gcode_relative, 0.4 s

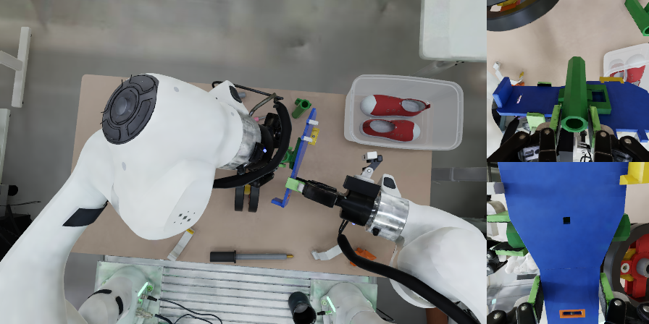R 439 -101 264, 26 92 -30, 7 -33 -94, 59. L 492 -67 315, 0 -55 -83, 96 -22 15, 29. Camera 448 11 819, 5 0 -100, 8 -100 0

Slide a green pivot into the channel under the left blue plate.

T1 G91 G1 X0.0 Y0.0 Z0.0 A0.0 B0.0 C0.0 S18.3
T2 G91 G1 X10.4 Y-1.8 Z1.5 A0.0 B0.0 C0.0 S0.0
